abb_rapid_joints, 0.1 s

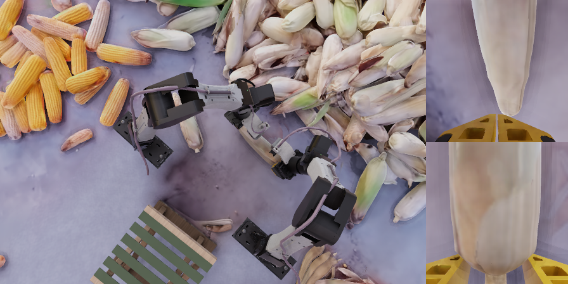R joints 14 119 53 -30 -23 -72, 259 -137 33, -18 37 -91, 98 -5 -21, 39. L joints -32 115 64 -35 11 65, 281 62 80, -4 -19 -98, -99 12 1, 0. Camera 78 4 1186, 7 8 -99, 66 -75 -1
T_ROB_R: MoveAbsJ [13.8,119.2,53.5,-29.7,-23.1,-71.6], vmax, fine, tool0;
T_ROB_R: g_MoveTo 38.6;
T_ROB_L: MoveAbsJ [-31.8,114.5,63.9,-35.5,11.1,64.8], vmax, fine, tool0;
T_ROB_L: g_MoveTo 0.0;

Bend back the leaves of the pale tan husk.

T_ROB_R: MoveAbsJ [14.4,116.9,49.8,-25.4,-21.9,-70.9], vmax, fine, tool0;
T_ROB_R: g_MoveTo 0.0;
T_ROB_L: MoveAbsJ [-31.7,113.7,62.6,-34.9,11.0,64.0], vmax, fine, tool0;
